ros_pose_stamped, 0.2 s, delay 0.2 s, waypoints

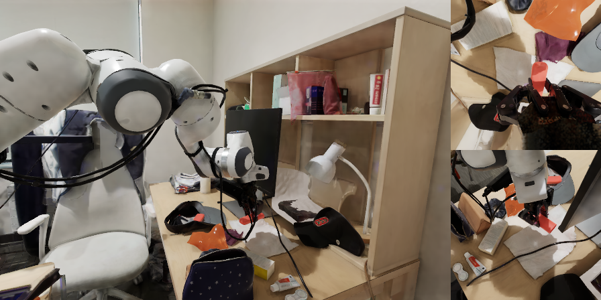R 760 128 90, 26 3 -97, -4 100 3, 38. Camera 226 -487 469, 55 83 -14, 84 -55 2
pose: {position: {x: 0.7601, y: 0.1284, z: 0.0905}, orientation: {x: -0.017, y: 0.991, z: 0.015, w: 0.129}}
gripper: {position: 0.0375}

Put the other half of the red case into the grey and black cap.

pose: {position: {x: 0.7033, y: 0.1697, z: 0.1127}, orientation: {x: -0.099, y: 0.988, z: 0.025, w: 0.116}}
gripper: {position: 0.0000}
